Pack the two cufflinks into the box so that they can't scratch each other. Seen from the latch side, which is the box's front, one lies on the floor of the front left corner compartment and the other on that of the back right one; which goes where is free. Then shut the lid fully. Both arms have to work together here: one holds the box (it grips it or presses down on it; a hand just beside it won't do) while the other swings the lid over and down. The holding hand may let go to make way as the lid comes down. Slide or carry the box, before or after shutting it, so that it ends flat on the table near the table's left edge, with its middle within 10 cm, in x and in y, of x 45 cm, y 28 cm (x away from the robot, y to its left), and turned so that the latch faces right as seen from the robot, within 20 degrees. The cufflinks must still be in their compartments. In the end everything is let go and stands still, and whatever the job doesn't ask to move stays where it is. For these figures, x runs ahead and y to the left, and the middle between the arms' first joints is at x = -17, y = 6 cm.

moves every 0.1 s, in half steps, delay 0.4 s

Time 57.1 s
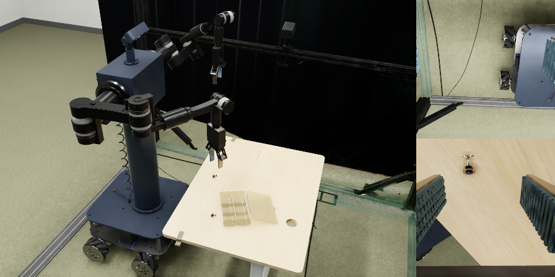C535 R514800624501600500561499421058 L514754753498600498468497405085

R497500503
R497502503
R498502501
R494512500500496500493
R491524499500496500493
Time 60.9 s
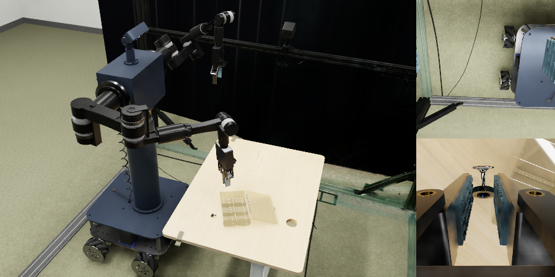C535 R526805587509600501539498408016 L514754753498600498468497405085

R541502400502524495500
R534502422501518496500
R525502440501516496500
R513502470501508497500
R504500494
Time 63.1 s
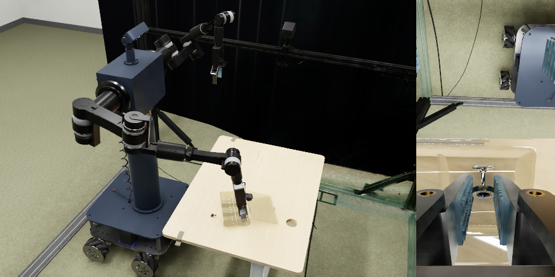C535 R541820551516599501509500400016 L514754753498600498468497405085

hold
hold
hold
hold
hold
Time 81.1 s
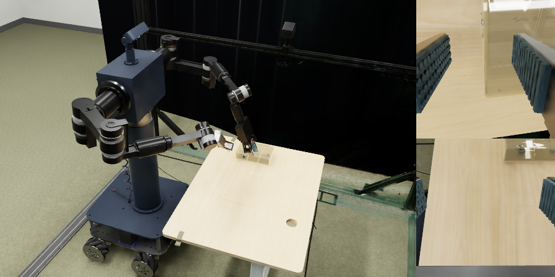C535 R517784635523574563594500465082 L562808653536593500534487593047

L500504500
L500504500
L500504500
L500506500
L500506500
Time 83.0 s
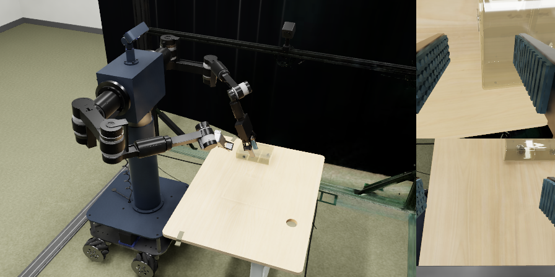C535 R517784635524574563594500465082 L561801654536593500534487593051

L492442524499500498516
L493458517499498498510
L497478510500500500506
L499494503
hold
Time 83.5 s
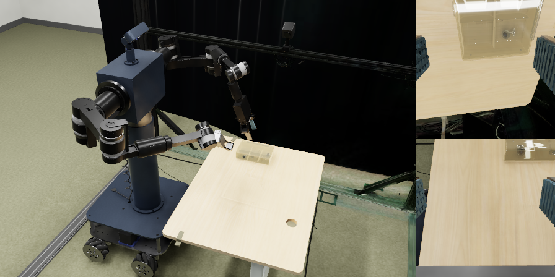C535 R517784635524574563594500465082 L559780662537593500534486593078

hold
hold
hold
hold
hold
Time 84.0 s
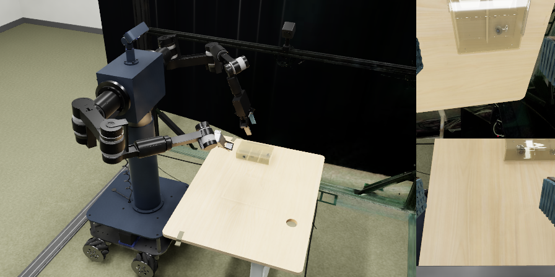C535 R517784635524574563594500465082 L558777664537593500534486593082

hold
hold
hold
hold
hold
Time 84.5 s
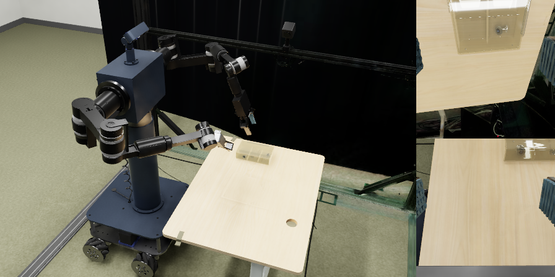C535 R517784635524574563594500465082 L558777664537593500534486593082

hold
hold
hold
hold
hold
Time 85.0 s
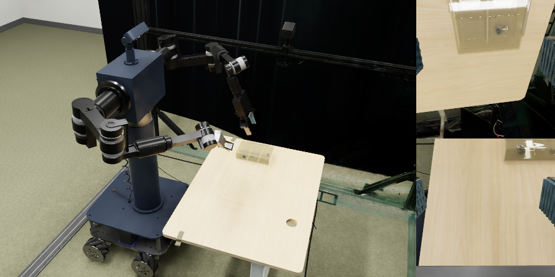C535 R517784635524574563594500465082 L558777664537593500534486593082

done
